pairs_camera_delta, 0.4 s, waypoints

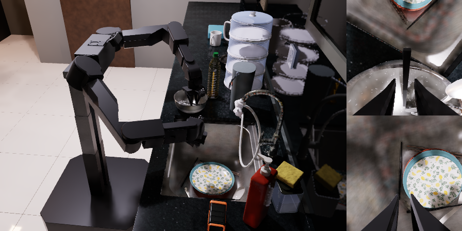R 106 143 1491, 7 61 79, 94 23 -26, 17. L 109 -65 1631, 5 89 45, -91 22 -34, 28. Camera 932, 0 -83 -56

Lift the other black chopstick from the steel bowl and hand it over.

R: position x=+6 y=-21 z=-15 rotation rx=+2.6 ry=+2.3 rz=-2.2 grip=+1 | L: position x=-1 y=+3 z=+3 rotation rx=-0.1 ry=+0.5 rz=+0.2 grip=-1
